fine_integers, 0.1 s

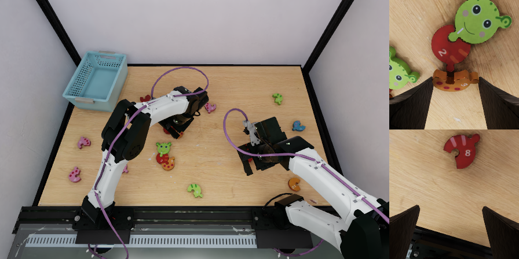R 180 -230 80, 35 15 -93, 38 -92 0, 88. L 353 67 30, 25 38 -89, 82 -58 -2, 62. Camera -119 -3 849, 50 0 -86, 0 -100 0
18036,-22997,7982,-29526,-5861,-5731,8848,35315,6673,3021,-25320,-13031,-5985,6216

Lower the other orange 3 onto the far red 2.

18031,-22999,7976,-29529,-5862,-5720,8874,35518,7091,2826,-25532,-12987,-6144,4857
